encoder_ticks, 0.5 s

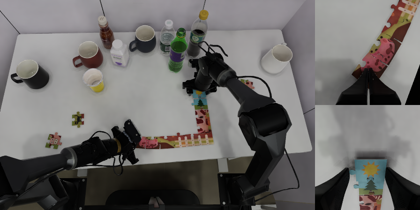R joints 17 113 -80 -2 61 16, 360 -188 21, 0 0 -100, 5 -100 0, 62. L joints -55 82 -27 2 7 -1, 163 60 14, 27 -46 -85, -85 -53 2, 0. Camera -3 -2 848, 35 -3 -94, -2 -100 2
2245,3336,1143,2025,2747,2228,62,1420,2980,1741,2074,2129,2033,0

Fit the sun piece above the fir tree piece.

2242,3337,1158,2025,2732,2225,51,1423,2981,1749,2075,2152,2033,0
